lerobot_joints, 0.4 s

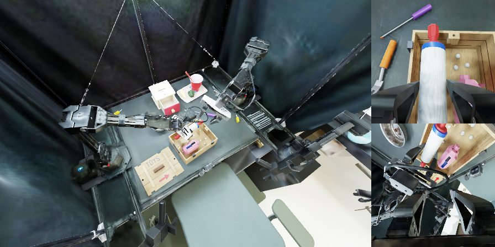R joints 29 -1 0 -22 65 177, -161 -40 263, 9 52 -85, -76 -51 -40, 45. L joints -18 7 19 25 34 -42, -96 6 122, 7 -56 -82, -99 -11 0, 39. Camera -434 216 837, 45 -26 -85, -50 -87 0
{"right_j1.pos": 29.3, "right_j2.pos": -0.9, "right_j3.pos": 0.3, "right_j4.pos": -21.9, "right_j5.pos": 65.4, "right_j6.pos": 176.6, "right_grip.pos": 72, "left_j1.pos": -18.0, "left_j2.pos": 6.6, "left_j3.pos": 18.5, "left_j4.pos": 25.2, "left_j5.pos": 34.4, "left_j6.pos": -41.9, "left_grip.pos": 63}

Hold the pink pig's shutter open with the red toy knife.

{"right_j1.pos": 29.1, "right_j2.pos": -0.9, "right_j3.pos": 1.4, "right_j4.pos": -21.8, "right_j5.pos": 65.5, "right_j6.pos": 177.0, "right_grip.pos": 74, "left_j1.pos": -18.4, "left_j2.pos": 6.5, "left_j3.pos": 18.8, "left_j4.pos": 24.6, "left_j5.pos": 34.4, "left_j6.pos": -41.8, "left_grip.pos": 0}
